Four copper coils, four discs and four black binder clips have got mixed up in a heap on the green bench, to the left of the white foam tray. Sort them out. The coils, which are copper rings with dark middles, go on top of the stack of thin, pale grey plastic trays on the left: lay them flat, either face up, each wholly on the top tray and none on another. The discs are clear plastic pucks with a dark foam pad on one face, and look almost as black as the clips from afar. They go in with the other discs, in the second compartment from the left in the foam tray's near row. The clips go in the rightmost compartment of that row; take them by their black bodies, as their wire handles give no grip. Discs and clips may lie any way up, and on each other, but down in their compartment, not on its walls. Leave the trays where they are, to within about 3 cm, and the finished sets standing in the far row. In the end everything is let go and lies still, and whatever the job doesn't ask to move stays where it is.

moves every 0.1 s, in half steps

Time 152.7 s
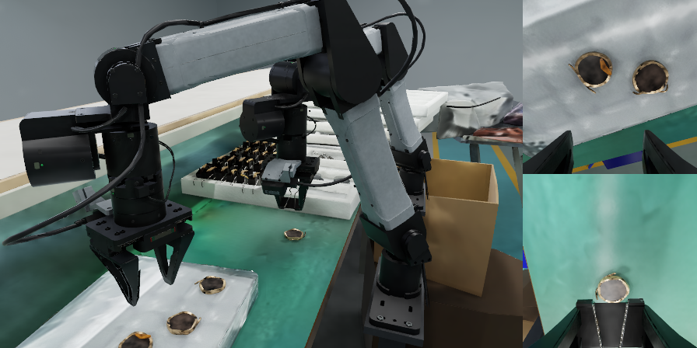C519 R515577439500600502405499530041 L466569356501600500565500576051

hold
hold
R513504527500510498500 L509500517
R527506554500520496500 L520500535
R540510576500530494500 L529498552
R528512566500528494500 L522488543
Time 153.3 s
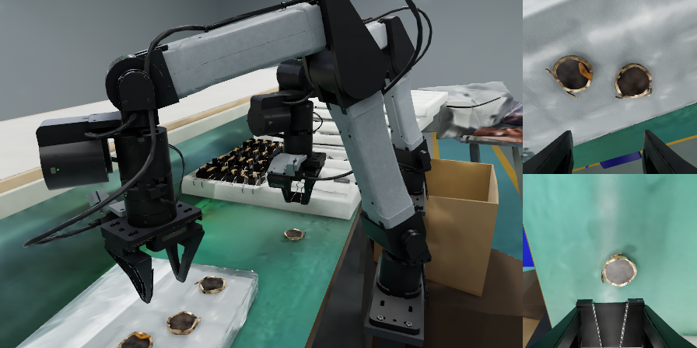C519 R519576447500600502407500537041 L469570361503600501566498576051

R530518568500530492500 L520484541
R538524570501530490500 L524488543
R547524583503534490500 L529492554
R534516564500528492500 L522492541
R535516562500530494500 L524492541500496502505
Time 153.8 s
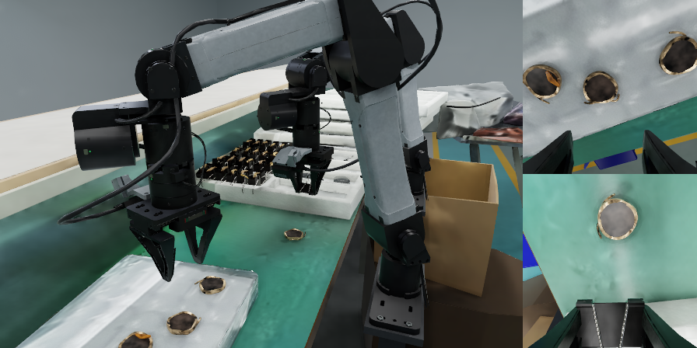C519 R525577460503600501415502553041 L474569369502600500566498575052

R540520566500532492500 L526494545500496502505
R548522581503536490500 L531494556
R535518558500526492500 L522492541
R535516558500526494500 L522492539
R540518564500530492500 L526496545
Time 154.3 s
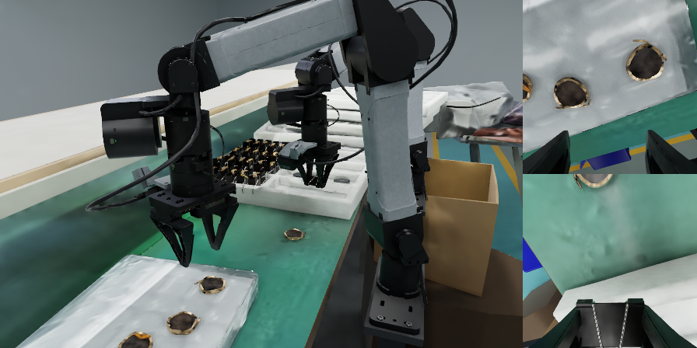C519 R531577473505600500426503567041 L479569378502600500566499575055

R548518579502534492500 L533496556
R548516581503534490500 L531494556
R552518579505532490500 L529494554
R554518581507532488500 L529498552
R547518563507524488500 L524498541
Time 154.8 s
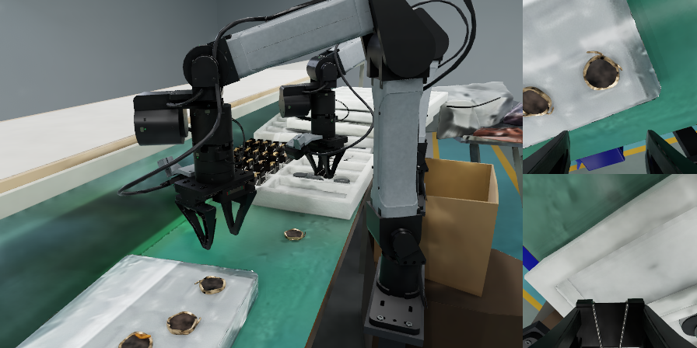C519 R539577488506600499442504581041 L484568389502600500566499575055

R546518567507526488500 L526498543500494502506
R550520573507528488500 L529498548500494502506
R556520581505532488500 L533498554
R556518581505530488500 L535498556
R558518581505528488500 L535498556500494502500
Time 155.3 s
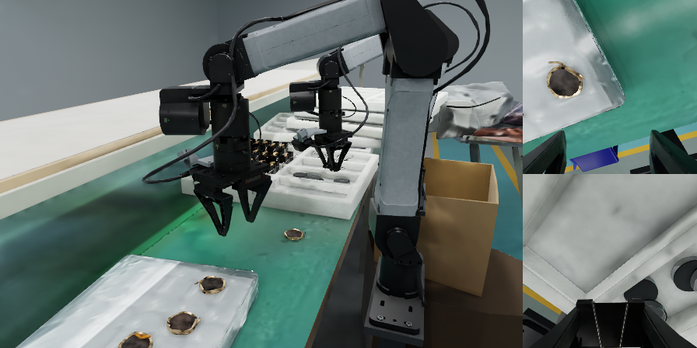C519 R545577502507600498462504592041 L490568400502600499567500574060

R558520579505526486500 L535500554500494502500
R558520579505526486500 L535500554500494502500
R558520579503526486500 L535500556500492502500
R560518575503524486500 L535500554500492502500
R552516577503522488500 L533500550500492500505
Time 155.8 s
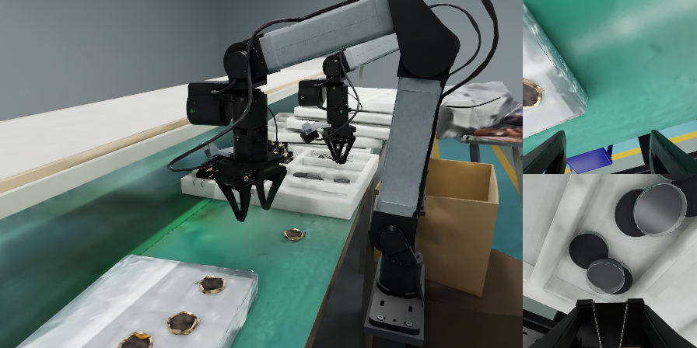C519 R553577519508600497485504599041 L496568412501600499568500574061

R544514581505522490500 L533500548500492500505
R535514584504522492500 L533500548500492500500
R526512564502514492500 L528500534500492500500
R526512566503514490500 L528500534500492500500
R534514572503518490500 L532500540500492500500
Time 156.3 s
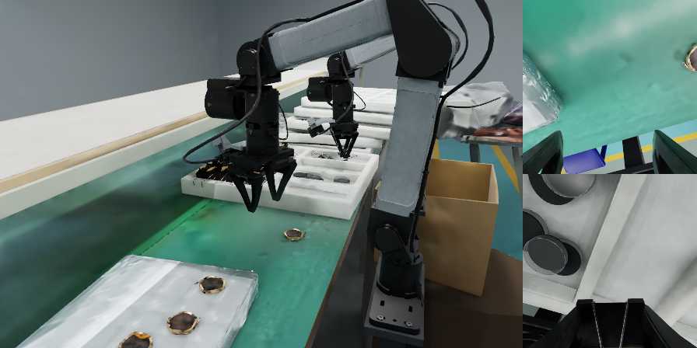C519 R559577533508600498502502600041 L501567422500600499567501574064

R541516582503524490500 L537500550500494500500
R533516558501516490500 L528500534500492500500
R535514558501516490500 L526500532500492500505
R538516566501520490500 L528500538500492500505
R545516583501526490500 L533500550
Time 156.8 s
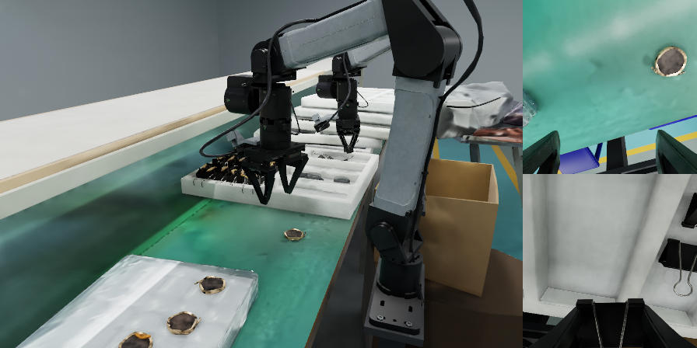C519 R564577545509600498517500599041 L506567430500600499567501574069

R535516558499516490500 L522500535500494500500
R535530554499516490500 L518500533500492500500
R537542558501520490500 L516500537500494500500
R542550564499526488500 L518500543
R540568532493518488500 L514500541
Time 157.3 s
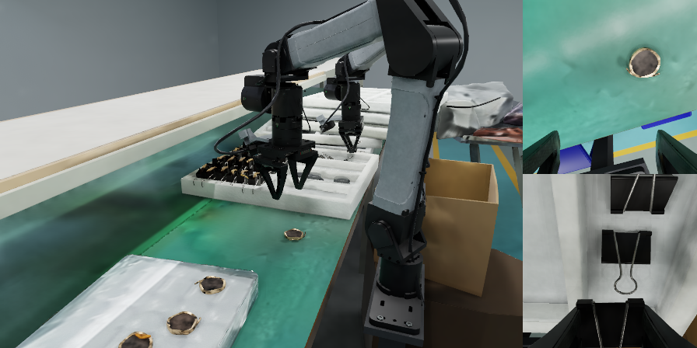C519 R570582560510599499533498594041 L512568438501600498567501574069

R536582506491510487500 L510498539500494502500
R531574486489506487500 L504498530502494502500
R530568474485504487500 L502500528502494502500
R525560479489502489500 L502502528
R523552481489502489500 L504506530
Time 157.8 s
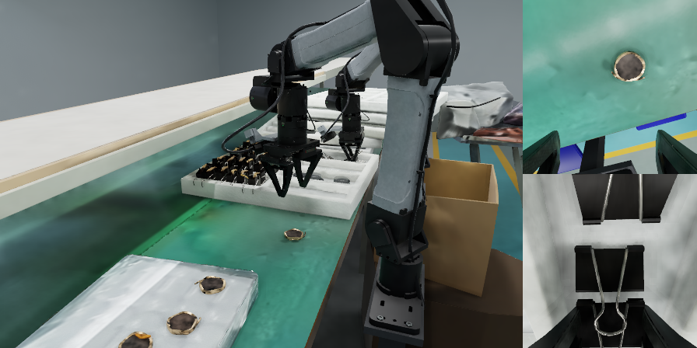C519 R571590561511599498535498594041 L515569442501600498566501575069

R525542479489502489500 L504508530
R512520493494500492514 L501512524
R504504502500498494509 L499516518
R504474502 L499514510
R506450504 L502516504
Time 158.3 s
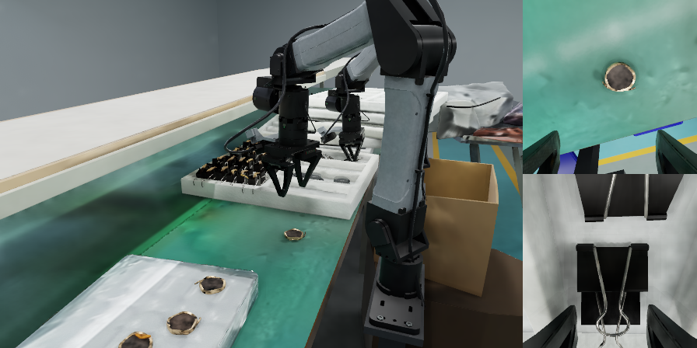C519 R572589561512599497535499594050 L515570446499600500565501576069

R504448506 L504516500
R504454508 L504522498
R506464502 L506526496
R506468502 L506528496494500498500
R506472502 L506526496494500496500
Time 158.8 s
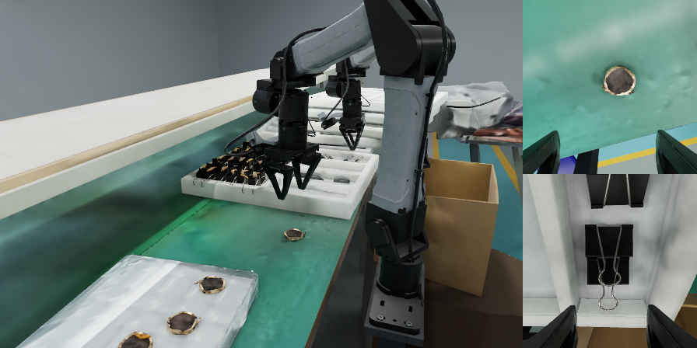C519 R571578561511599498535498594050 L515572446499600500565501576069

R506478502 L506524496
R506484502 L504522496
R506486502 L506520496
R506488502 L506520496
R506488502 L506520496
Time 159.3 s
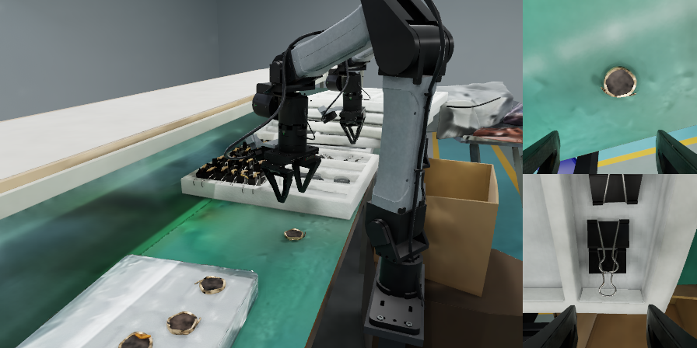C519 R571574562511599498535498594050 L515573446499600500565501576069

R506488502 L506520496
R506494500 L506520496
R506498502 L506518496
R506502500 L506516496
R506504500 L506514496
